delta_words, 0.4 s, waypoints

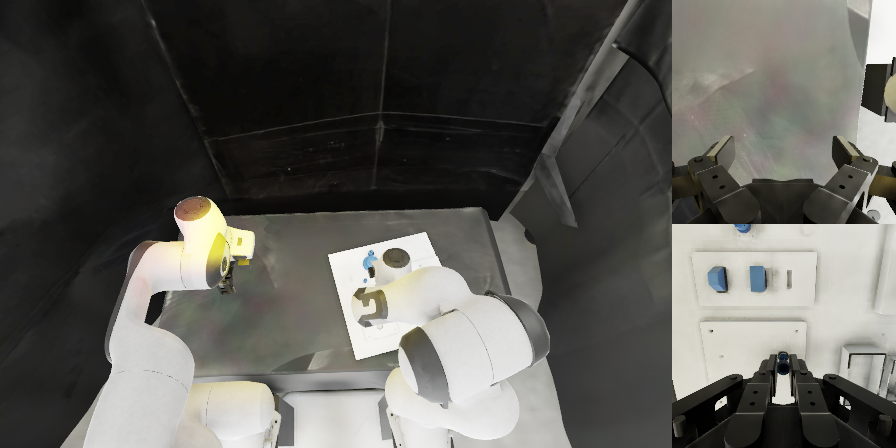R 140 1163 390, 2 100 -6, 97 0 25, 11. L -297 911 400, -2 100 1, 3 1 -100, 85. Camera 1222, -2 85 52, 100 2 0

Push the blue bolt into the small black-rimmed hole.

R down 3 near 3 tipaway 0 close 11
